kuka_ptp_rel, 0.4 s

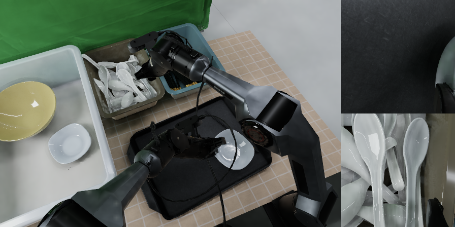R joints 25 129 -121 -11 60 22, 511 -67 137, 48 5 -88, 18 -98 4, 28. L joints -51 121 -78 -57 32 4, 227 -155 52, -5 -65 -76, -17 -74 65, 6. Camera 85 38 676, 44 -16 -89, -35 -94 0

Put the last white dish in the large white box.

R: PTP_REL {A1 -1.70, A2 -2.75, A3 3.57, A4 1.74, A5 1.03, A6 -3.68}
R: GRIP(28.3)
L: PTP_REL {A1 0.06, A2 -2.17, A3 -1.87, A4 4.30, A5 2.48, A6 -5.22}
L: GRIP(0.0)
